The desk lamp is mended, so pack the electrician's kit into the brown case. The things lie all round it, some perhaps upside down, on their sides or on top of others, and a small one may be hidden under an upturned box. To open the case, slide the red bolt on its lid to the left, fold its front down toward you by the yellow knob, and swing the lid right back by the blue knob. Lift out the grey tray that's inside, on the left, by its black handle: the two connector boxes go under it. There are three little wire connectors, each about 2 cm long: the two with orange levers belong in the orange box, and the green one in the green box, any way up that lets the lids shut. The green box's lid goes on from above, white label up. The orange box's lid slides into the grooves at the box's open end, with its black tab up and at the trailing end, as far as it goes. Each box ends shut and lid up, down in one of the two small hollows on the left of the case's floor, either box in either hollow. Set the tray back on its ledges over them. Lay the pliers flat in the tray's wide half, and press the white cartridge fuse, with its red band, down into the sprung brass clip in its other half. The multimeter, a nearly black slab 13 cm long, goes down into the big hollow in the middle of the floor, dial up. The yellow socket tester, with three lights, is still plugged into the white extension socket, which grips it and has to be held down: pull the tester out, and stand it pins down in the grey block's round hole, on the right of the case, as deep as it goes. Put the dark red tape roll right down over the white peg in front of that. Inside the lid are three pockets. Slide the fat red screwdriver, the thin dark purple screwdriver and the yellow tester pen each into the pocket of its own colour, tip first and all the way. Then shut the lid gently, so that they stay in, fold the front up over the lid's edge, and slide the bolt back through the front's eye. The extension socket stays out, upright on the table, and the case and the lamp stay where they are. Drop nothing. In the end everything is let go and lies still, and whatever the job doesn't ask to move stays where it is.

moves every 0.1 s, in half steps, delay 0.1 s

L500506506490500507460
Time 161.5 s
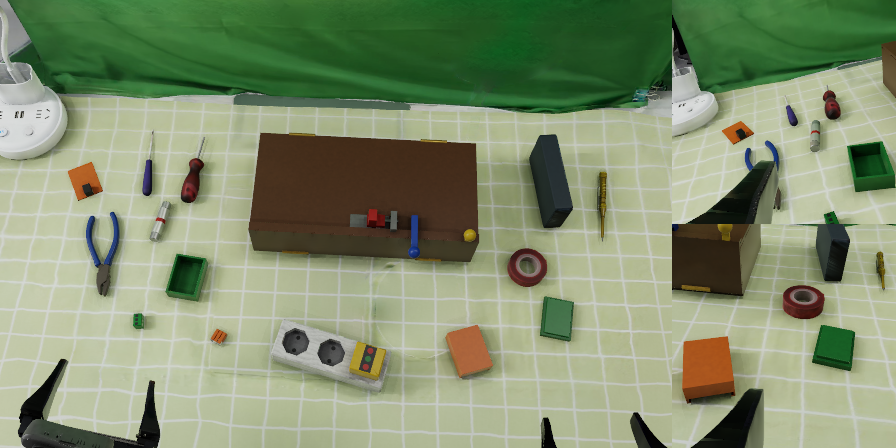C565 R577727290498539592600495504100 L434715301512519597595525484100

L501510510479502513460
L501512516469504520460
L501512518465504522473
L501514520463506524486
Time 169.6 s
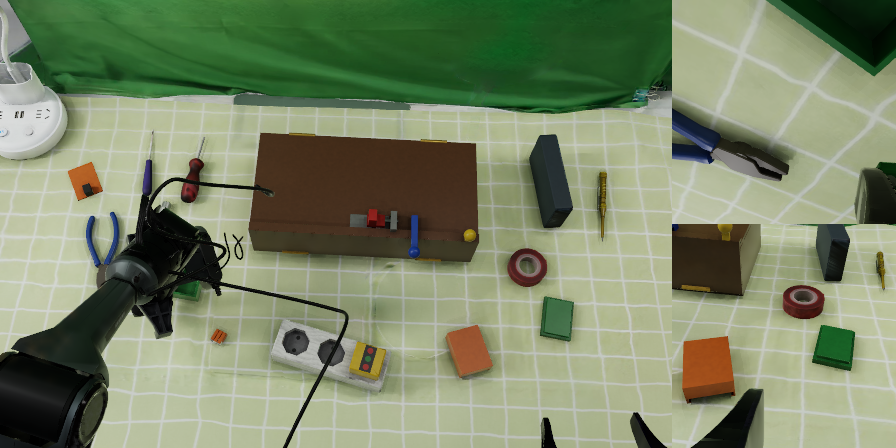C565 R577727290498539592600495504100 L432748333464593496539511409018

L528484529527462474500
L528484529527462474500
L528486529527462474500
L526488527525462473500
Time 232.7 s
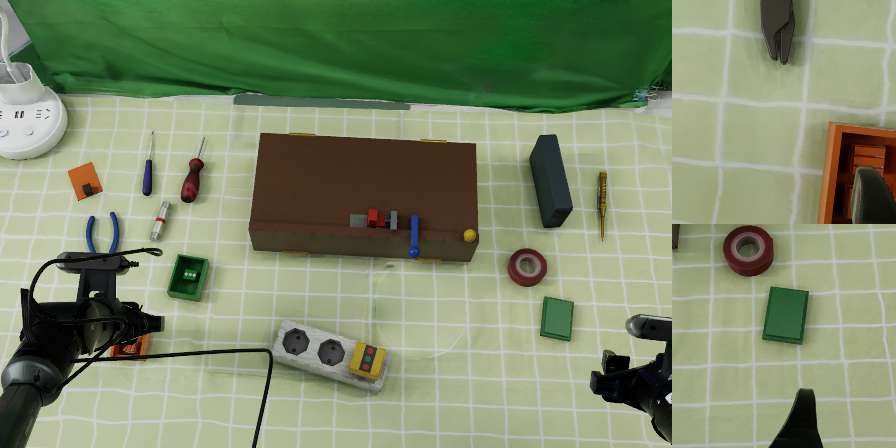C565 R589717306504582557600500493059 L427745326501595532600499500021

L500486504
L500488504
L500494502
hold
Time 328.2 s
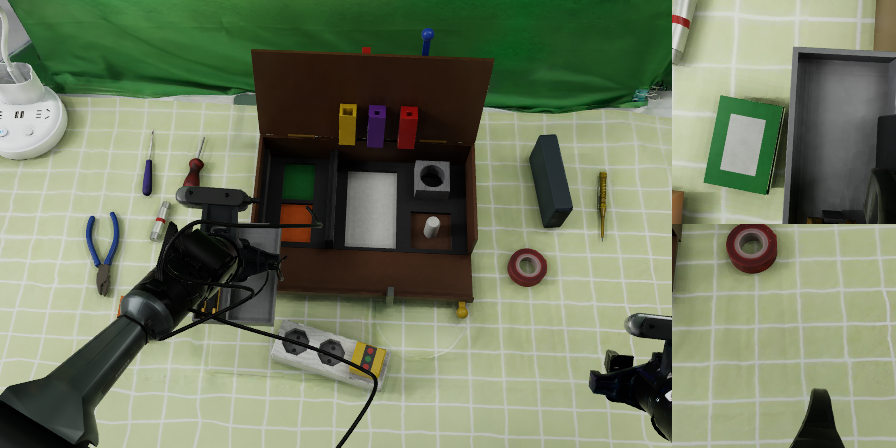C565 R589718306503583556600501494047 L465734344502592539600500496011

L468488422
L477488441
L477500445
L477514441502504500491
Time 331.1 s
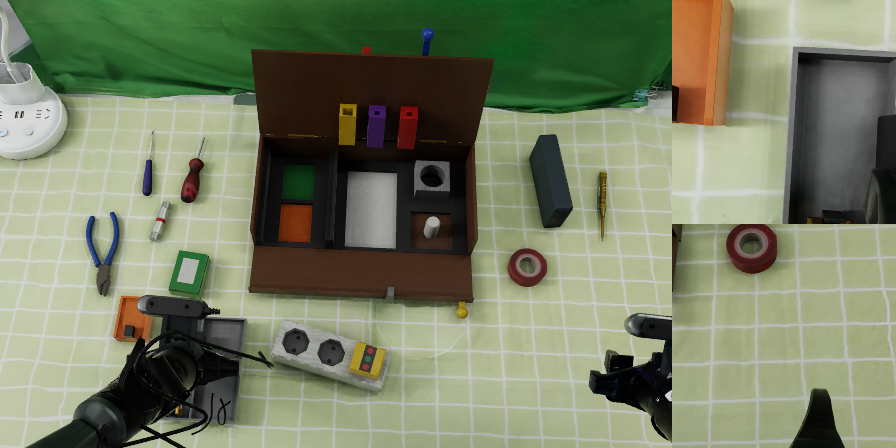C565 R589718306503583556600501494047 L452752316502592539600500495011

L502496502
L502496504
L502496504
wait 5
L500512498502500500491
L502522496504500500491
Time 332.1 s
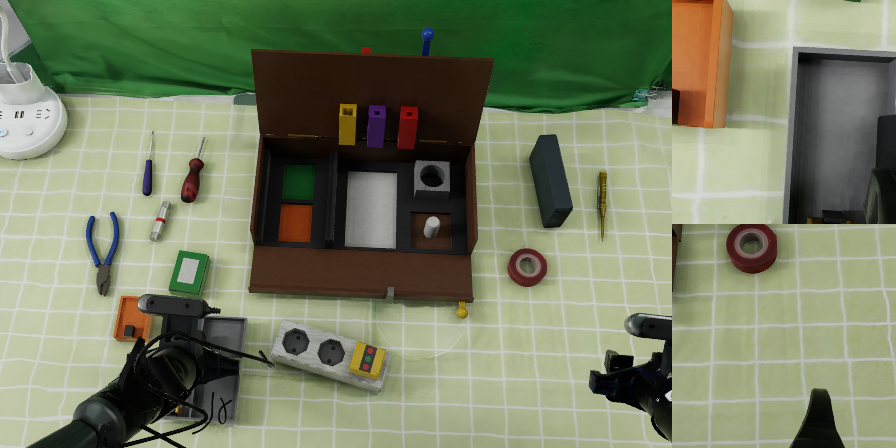C565 R589718306503583556600501494047 L452751317502592540600500494011

L502530496
L502536494
L502528492
L501520490
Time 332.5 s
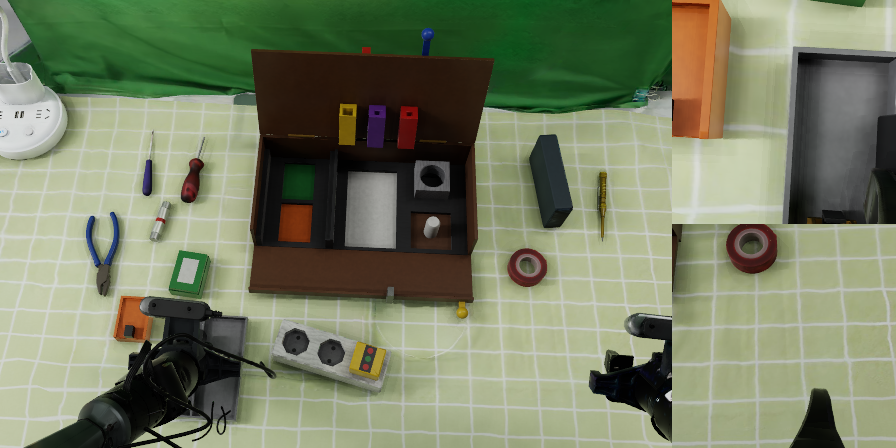C565 R589718306503583556600501494047 L452754318502590543600501494011

L501516490
L499514490
L499514490496500500516
L499514490496500500516
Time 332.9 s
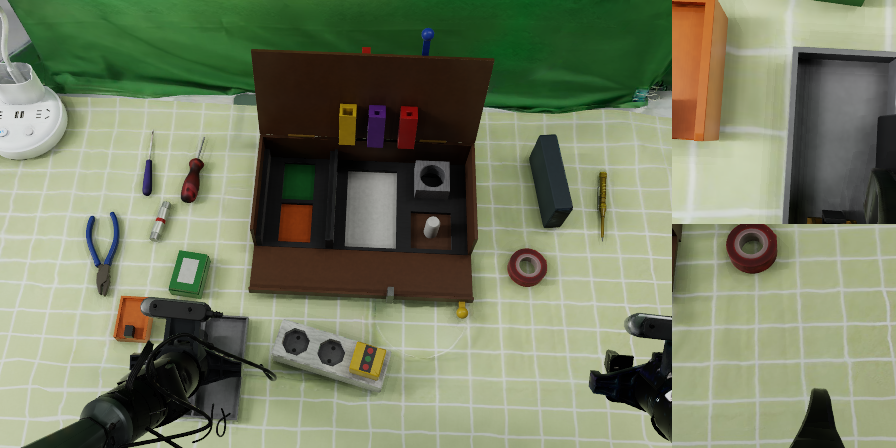C565 R589718306503583556600501494047 L452754318502590543600501494013

L499512490496498500511
L498510492
L498506494
hold
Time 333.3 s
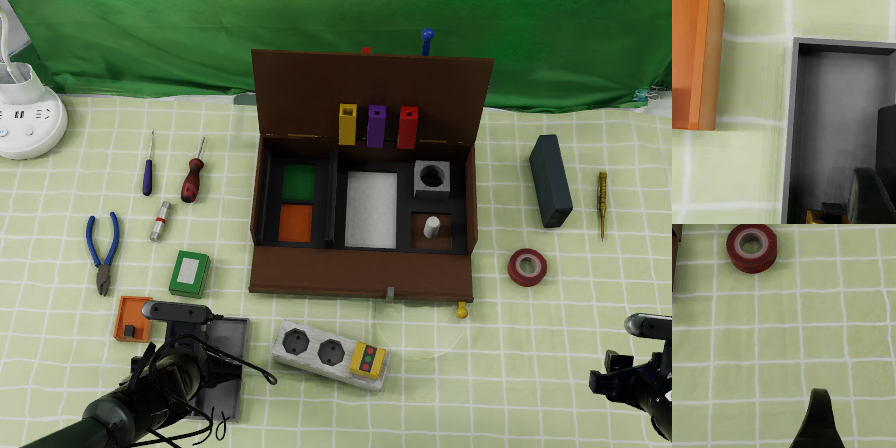C565 R589718306503583556600501494047 L452755317502591542600500495024

L500490494
L500478492
L497456486
L495438482
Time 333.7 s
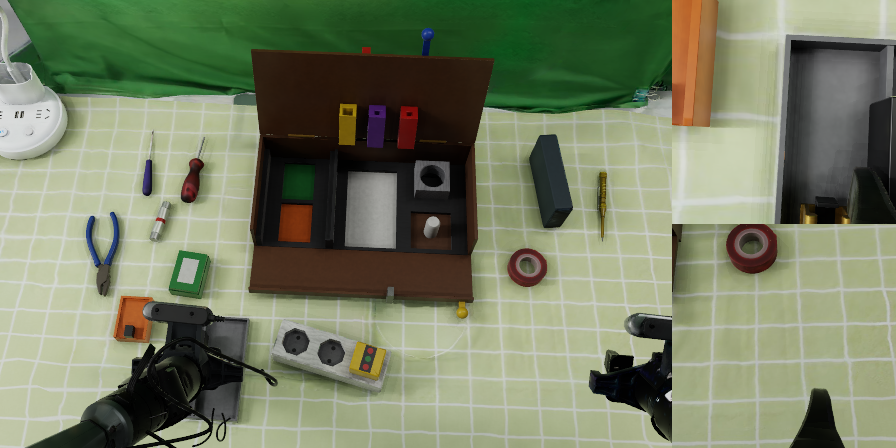C565 R589718306503583556600501494047 L453754316503591541600500494024

L497432482
L499434484
L499454490
L500474496
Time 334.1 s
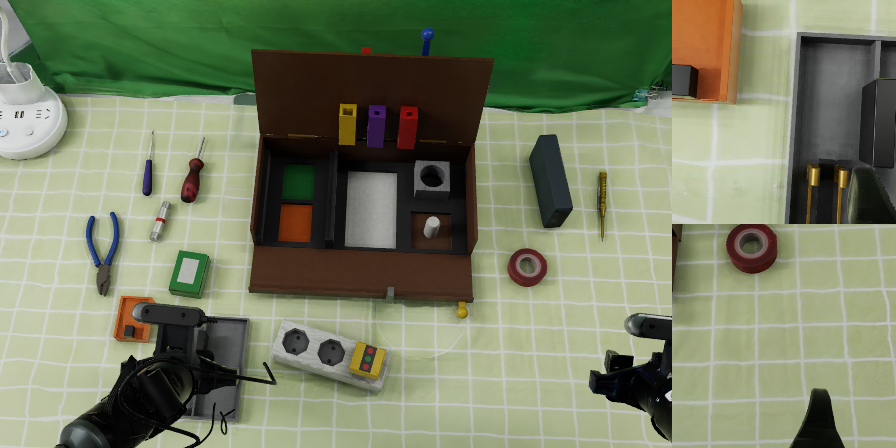C565 R589718306503583556600501494047 L452745313501591541600501495024

L502484502
L504486504
L504486504
L504486504
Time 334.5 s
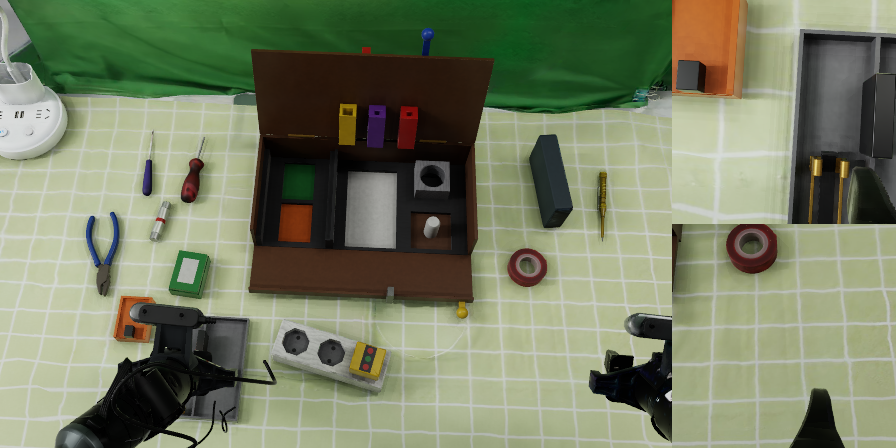C565 R589718306503583556600501494047 L452744312501591541600501495024

L502490502
L502494502
hold
hold
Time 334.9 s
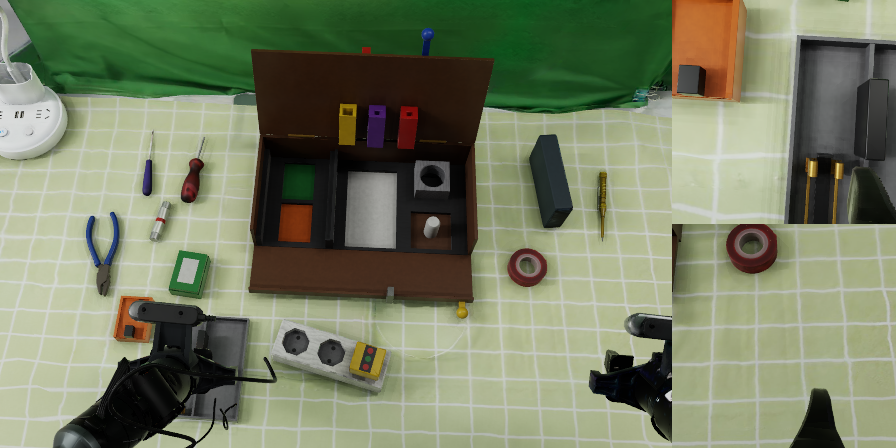C565 R589718306503583556600501494047 L452743312501591541600501495024

hold
hold
L493500522500502500540
L487498547502506500540
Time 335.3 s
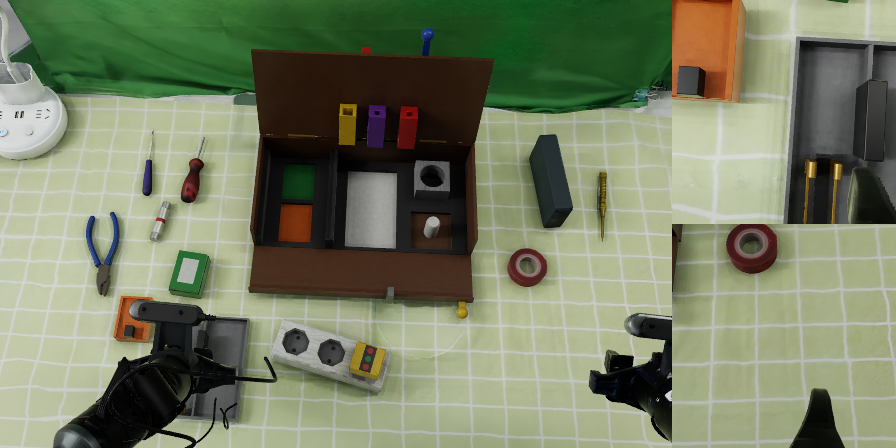C565 R589718306503583556600501494047 L452742313502591541600501494039

L482498569502508498528
L483498583502510498510
L483498585504510498500
L484498579504508500500
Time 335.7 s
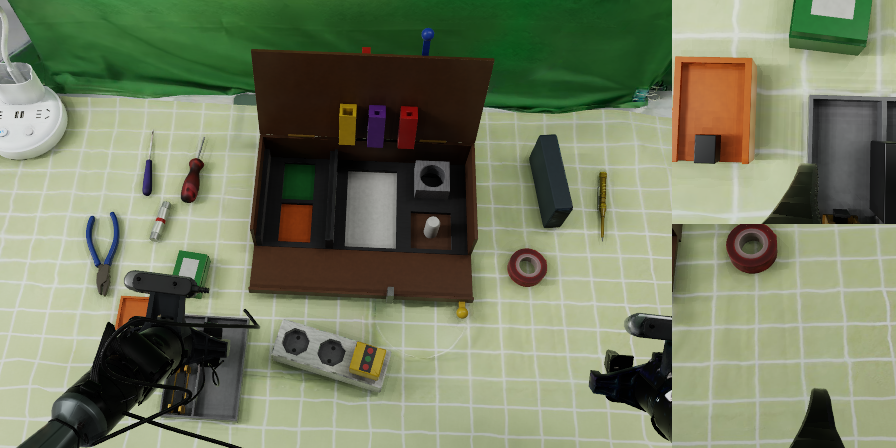C565 R589718306503583556600501494047 L449742325504591541599500490068

L486500569504506500500
L487500559504506500500
L489500549
L490502539
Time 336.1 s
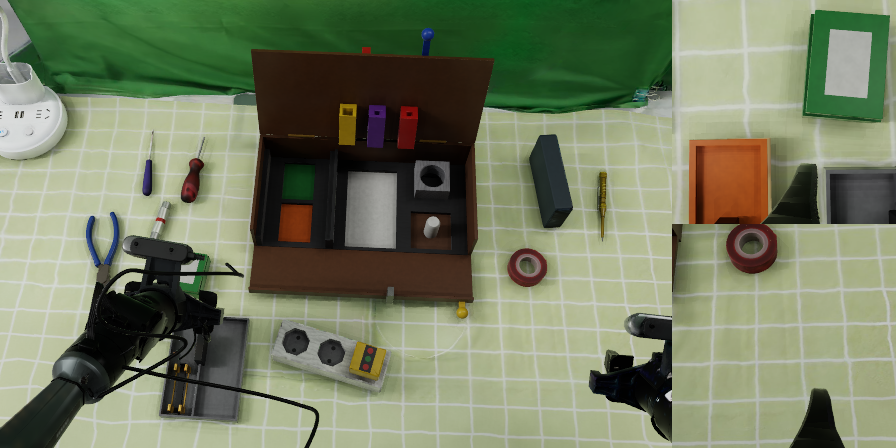C565 R589718306503583556600501494047 L447741334505591541599501486068

L492502533
L492502529502500498500
L491502527
L491502525502502498500
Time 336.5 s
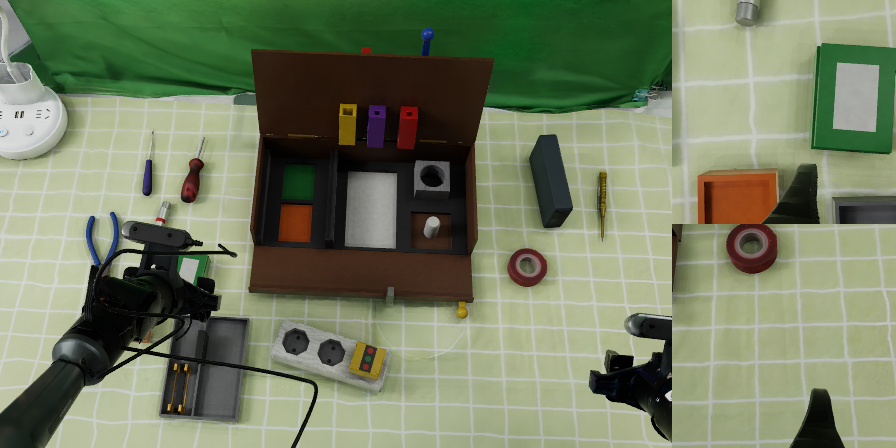C565 R589718306503583556600501494047 L447741337506591541599500485068

L491502525
L491502525
L493502520
L495504514
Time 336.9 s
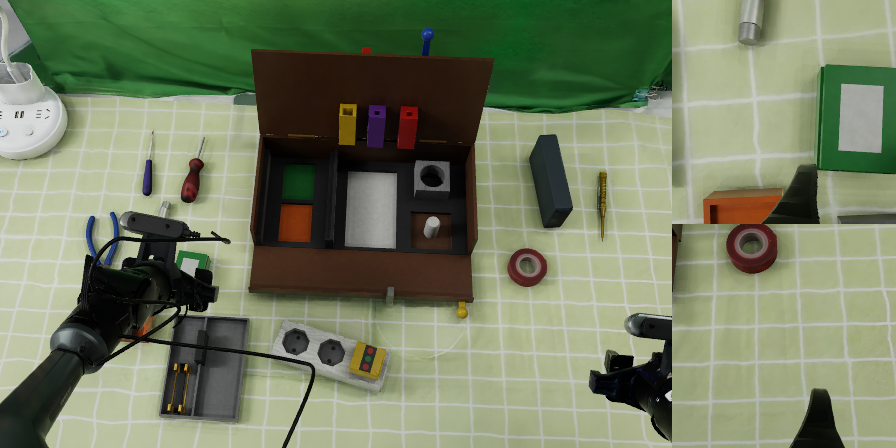C565 R589718306503583556600501494047 L446741340508591542599500483068

L495504510
L494506506
L494504506
L494504506
L494504506
L496504506
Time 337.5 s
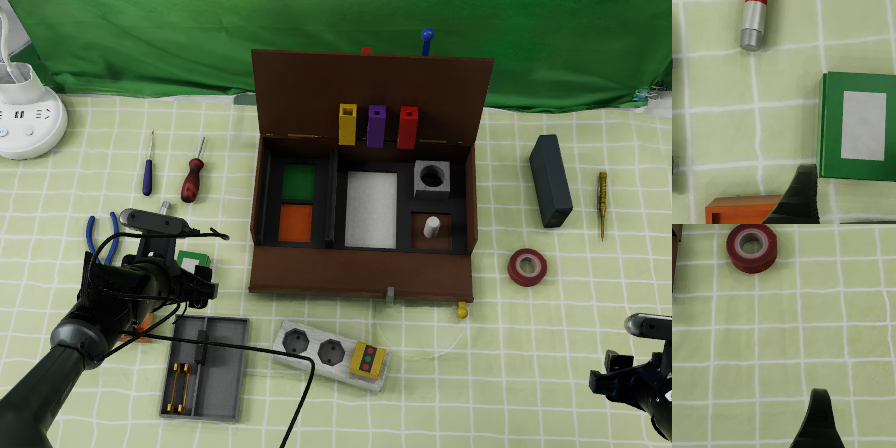C565 R589718306503583556600501494047 L446741341507591541599499484068

L498502504
hold
hold
hold
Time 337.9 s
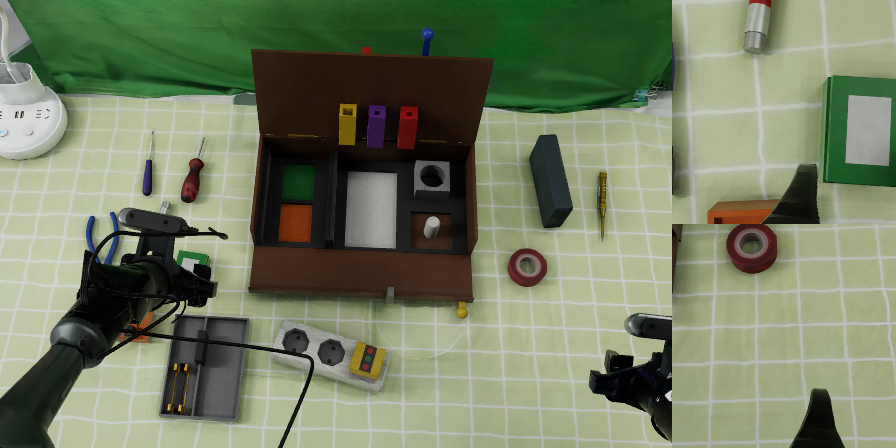C565 R589718306503583556600501494047 L445741342507590542599499484068

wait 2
L500518506
L499534510
L499546514
L501552512
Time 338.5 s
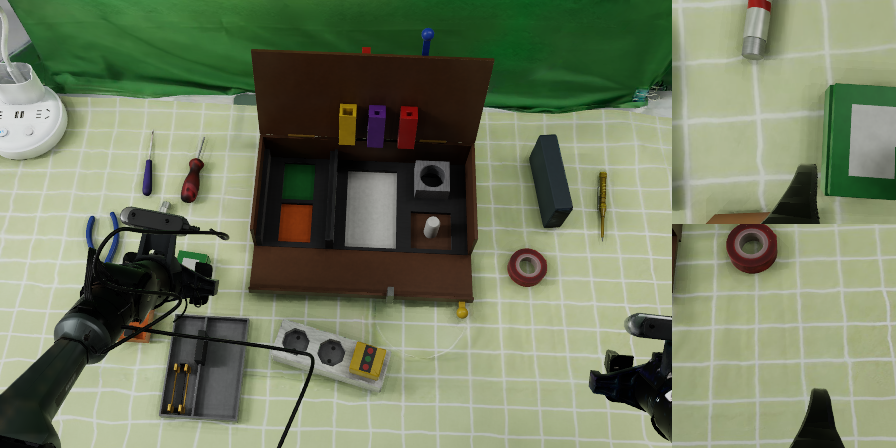C565 R589718306503583556600501494047 L445745344508590543599499484068

L500550508
L500544506
L498540504
L500540504
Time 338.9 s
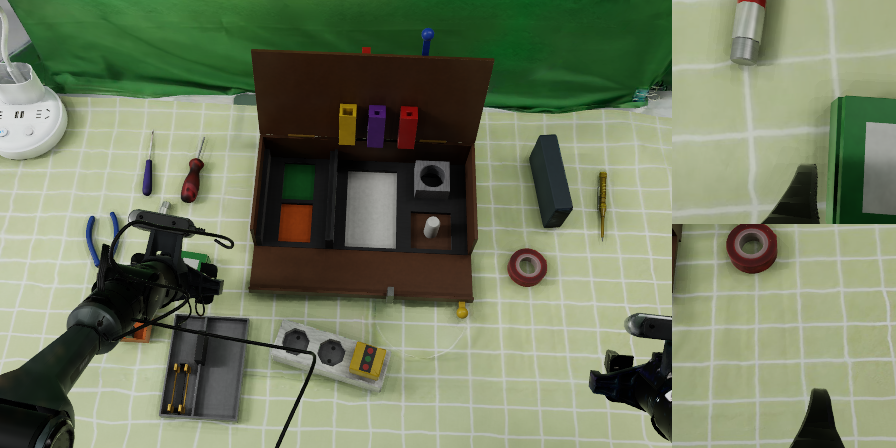C565 R589718306503583556600501494047 L446751346508590543599499484068

L498528500
L498516496
L498508494
L498508492
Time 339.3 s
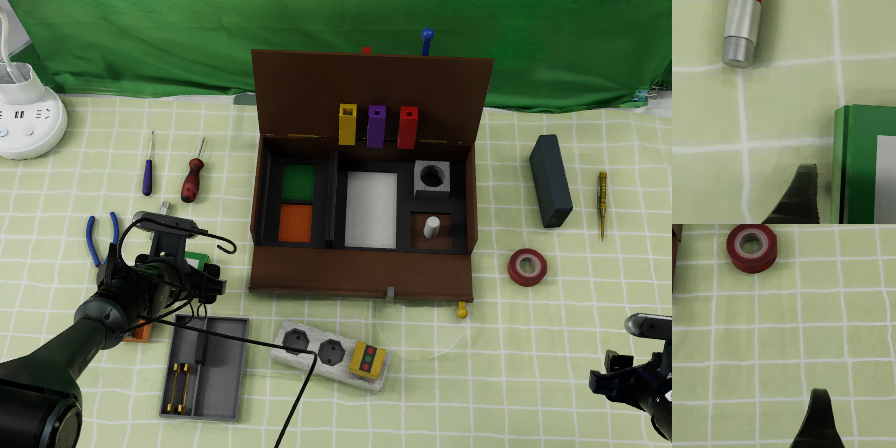C565 R589718306503583556600501494047 L446755348508590543599498484068

L498508492498500504494
L498506492498500504494
L498506492498500502488
L500504494500502500488
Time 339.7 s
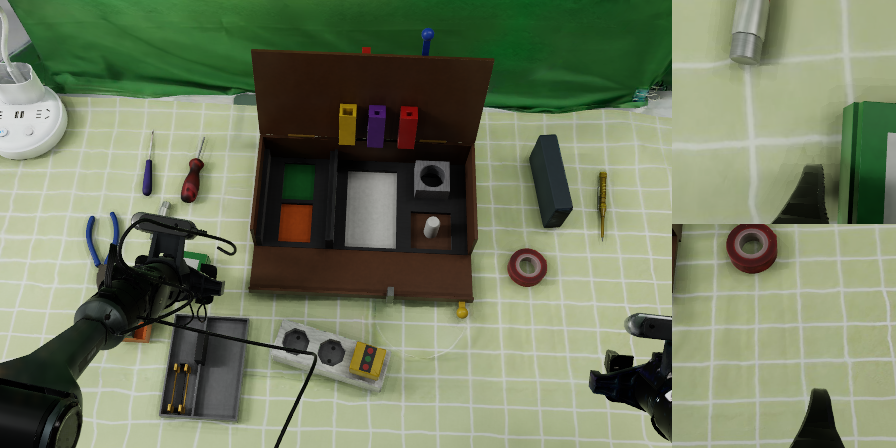C565 R589718306503583556600501494047 L445755347507590543599500485061

L502502496500502500488
L502500500500500500488
L502498502500500500488
L502498500500500500489
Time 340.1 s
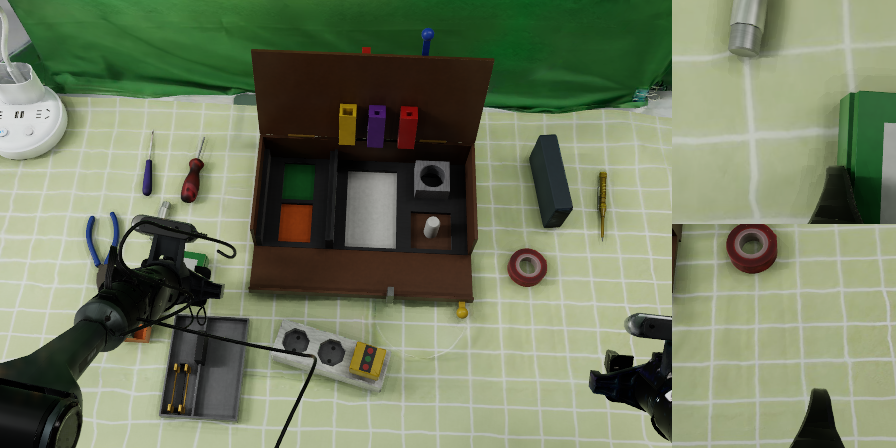C565 R589718306503583556600501494047 L445756347507590542599500484046

L502498502500500500494
L500498502500500500494
L502498500500500500494
L500498500500500500504
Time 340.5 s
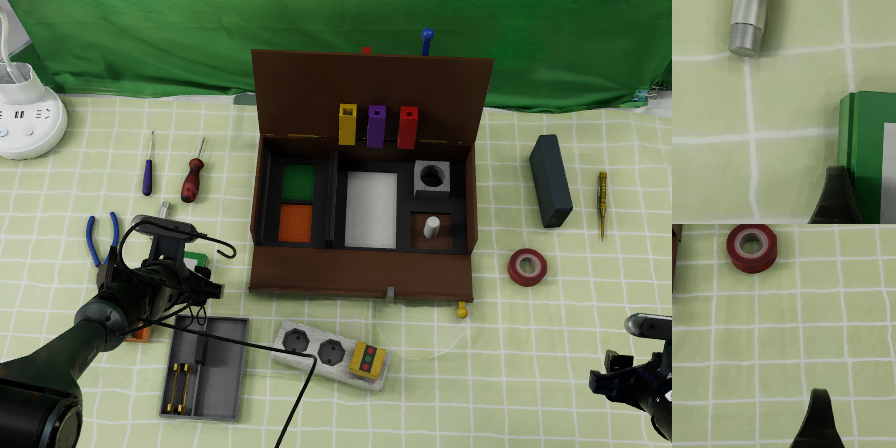C565 R589718306503583556600501494047 L445756347507590542599500484046

L500472500
L502446500
L502412500
L504386504
L519372513
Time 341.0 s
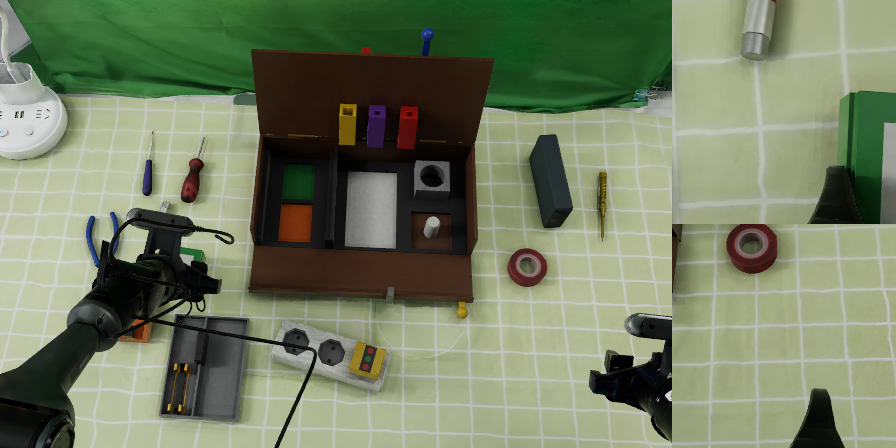C565 R589718306503583556600501494047 L445748346506591541599500485046

L531368522504500502500
L550404535506498504500
L559440545508494504500
L561466553508492506500
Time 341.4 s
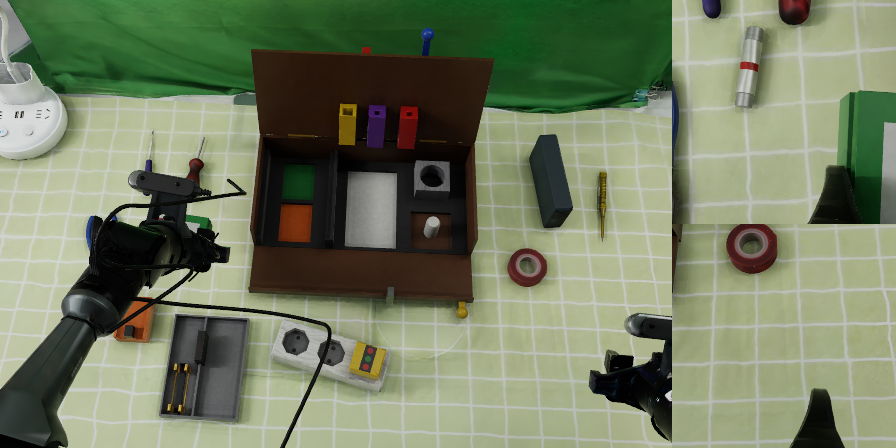C565 R589718306503583556600501494047 L451730351505590543599501485046

L542484540504494504500
L544488542504494506500
L551490547506494506500
L561488555508494506500
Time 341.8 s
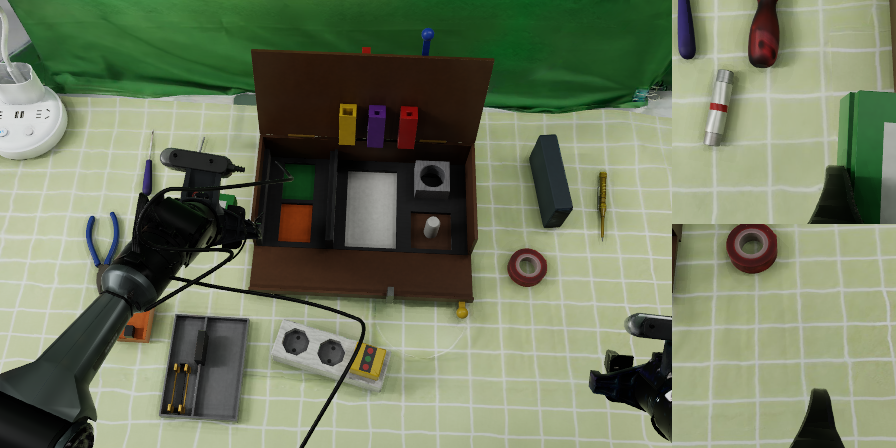C565 R589718306503583556600501494047 L462728359501589545599505489046

L546490543506494504500
L544490544506494506500
L549488549506494506500
L559488557508494506500
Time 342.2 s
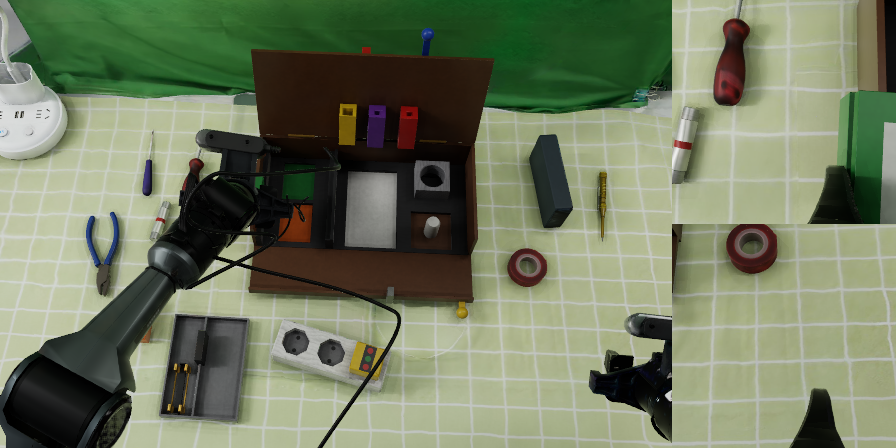C565 R589718306503583556600501494047 L470729366497588547599507492046

L544488542506496504500
L540502542506496504500
L541514550506494506500
L545524558508494506500
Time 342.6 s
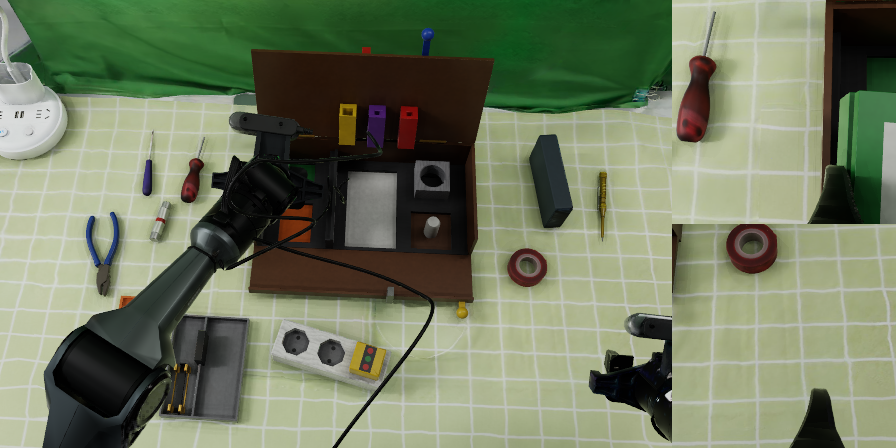C565 R589718306503583556600501494047 L478730373494587549599510494046

L532516542506496504500
L518524533504498504500
L508526532
L506530532
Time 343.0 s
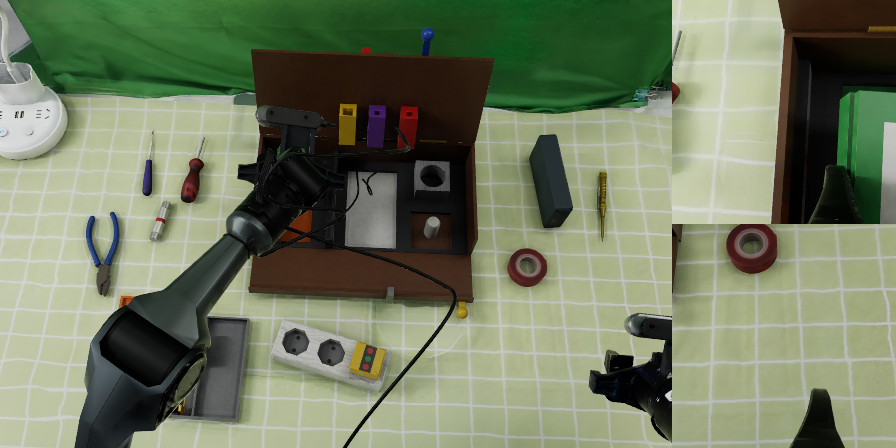C565 R589718306503583556600501494047 L484737380491586550599512496046

L504526530506498500500
L504514528506498500500
L501506526508498498500
L499500524508500498500
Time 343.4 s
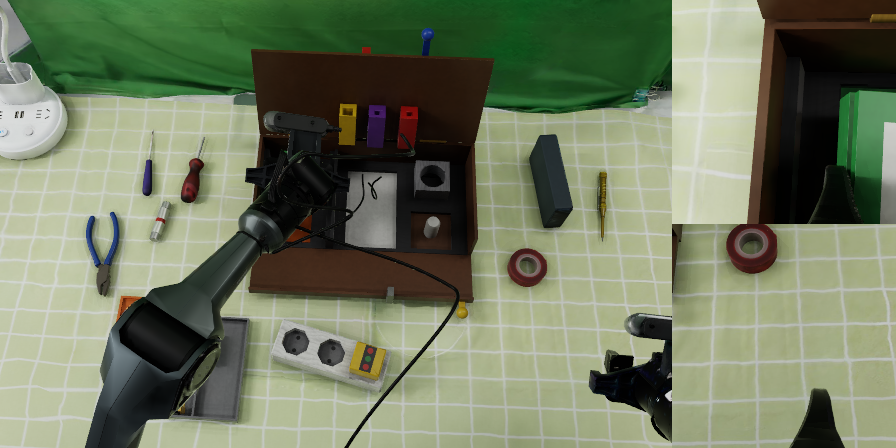C565 R589718306503583556600501494047 L485744382490586549599514497046

L497498522508500498500
L497500520506500500500
L497500520506500500500
L497500520506500500500
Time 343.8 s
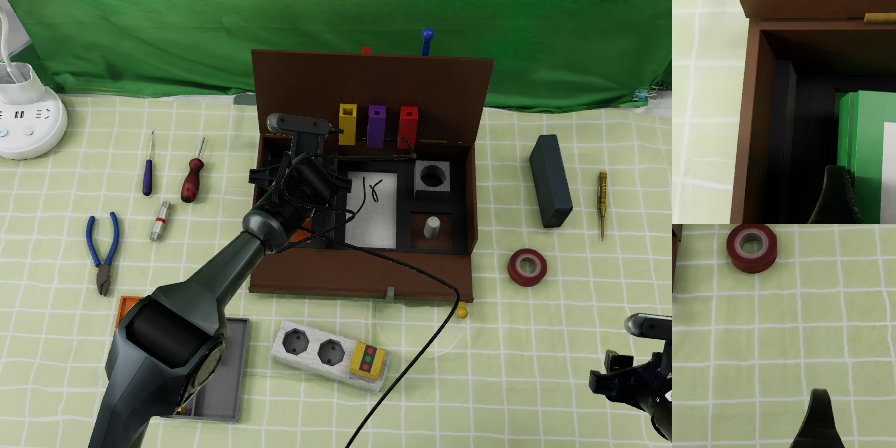C565 R589718306503583556600501494047 L486747383490586550599514496046

L495498520506500498500
L495492518508500498500
L495486518508500498500
L495484514506500498500
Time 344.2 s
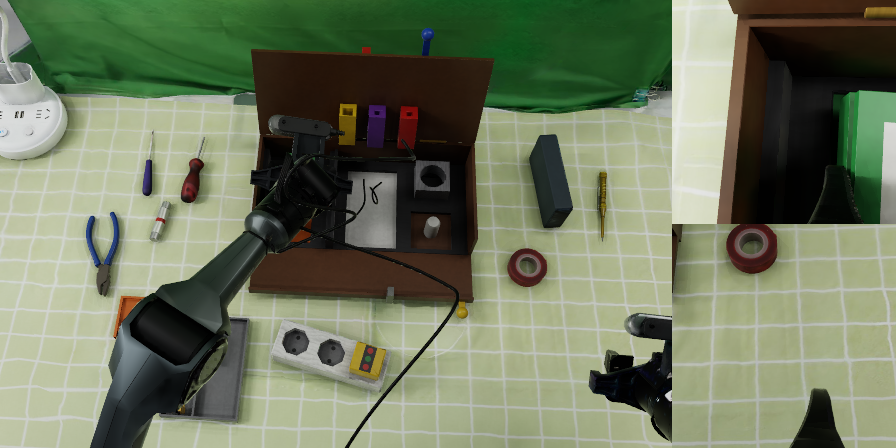C565 R589718306503583556600501494047 L486749384490586550599513496046

L493486512
L493486512
L493486512
L495488510
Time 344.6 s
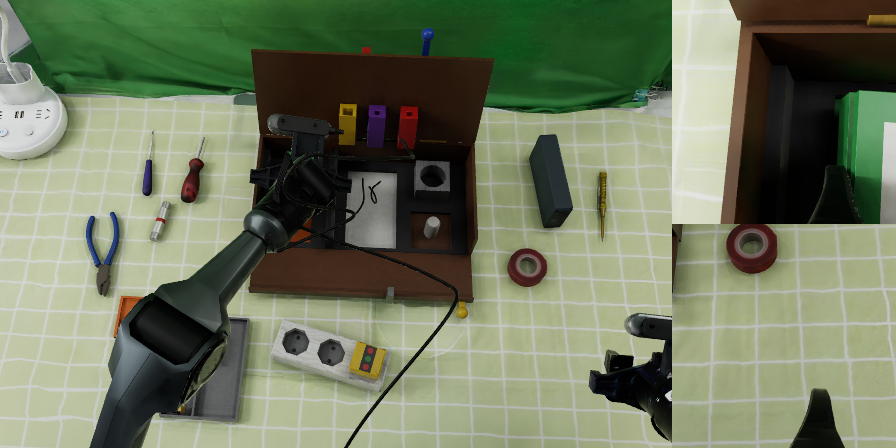C565 R589718306503583556600501494047 L486749385490586550599513497046

L498488508
L500490504
L502492502
L500494502
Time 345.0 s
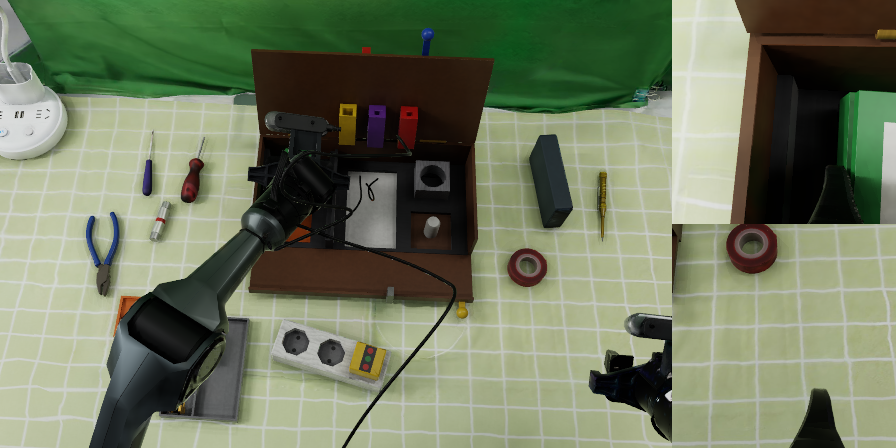C565 R589718306503583556600501494047 L485748386491585551599513497046

L500494502
L500494500
L500496500
hold
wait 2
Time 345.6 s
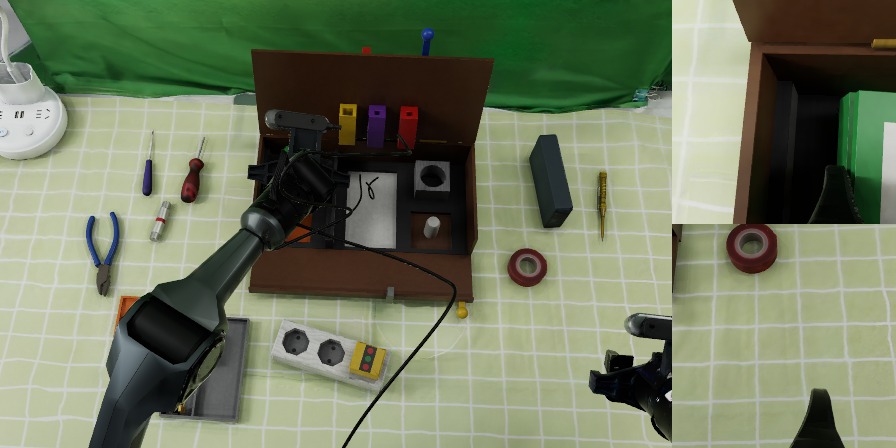C565 R589718306503583556600501494047 L485747386491585552599512497046

L500510500
L500516502
L500522502
L500522500
L498528498
L498530496
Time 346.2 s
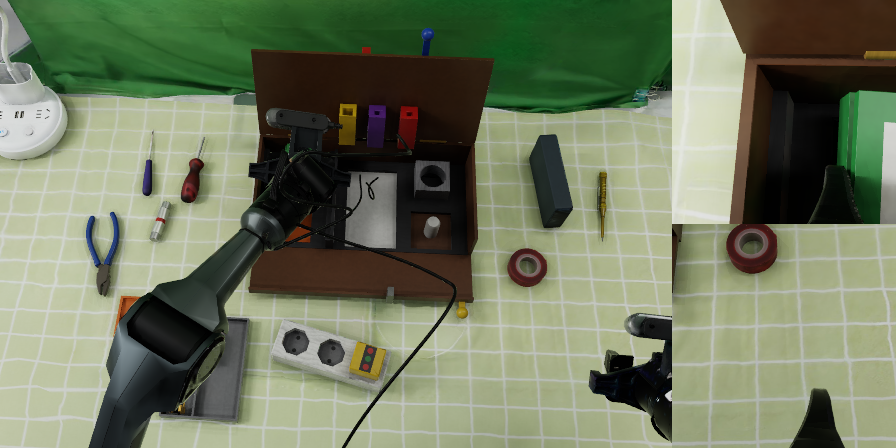C565 R589718306503583556600501494047 L486747387492584554599512496046

L496536496
L496540494
L496536494
L496532494
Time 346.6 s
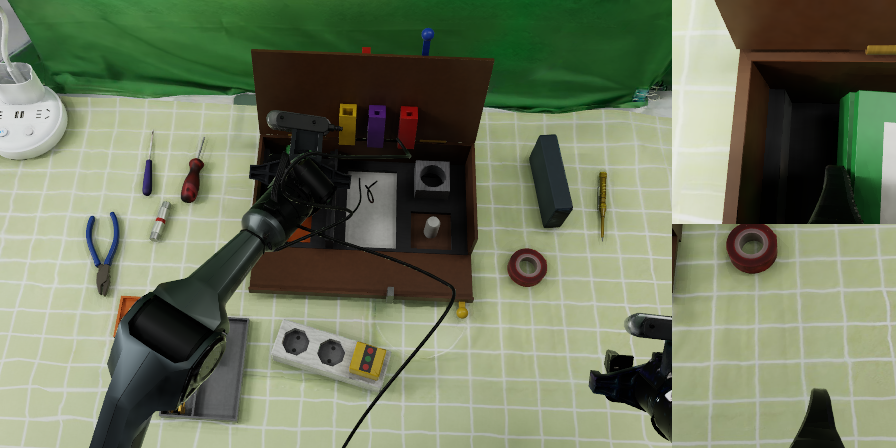C565 R589718306503583556600501494047 L486749387492584554599512496046

L496526494
L496522494
L496522494
L496522494
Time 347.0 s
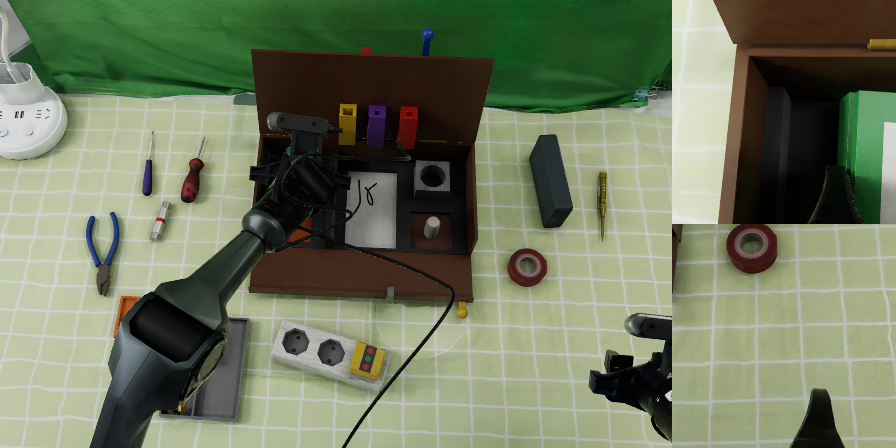C565 R589718306503583556600501494047 L486750387492584554599512496046

L498520494
L498512496
L500506498
hold
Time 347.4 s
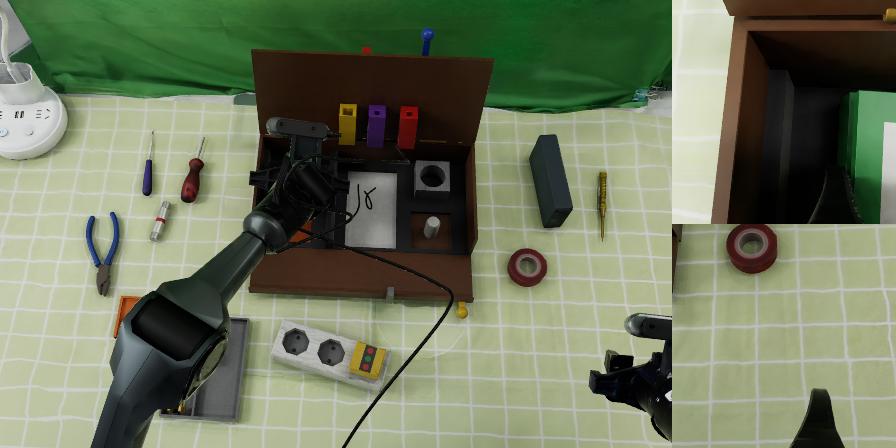C565 R589718306503583556600501494047 L485752386491585552599513496046

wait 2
L506498496
L510498491
L508498494
L508498494
L508500492
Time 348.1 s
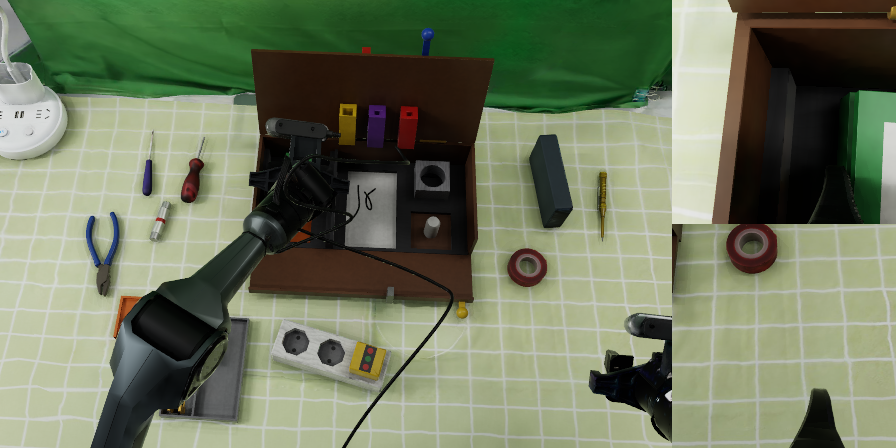C565 R589718306503583556600501494047 L485752386491585552599513497046

L508500492
L508500492
L508500492
L508500492
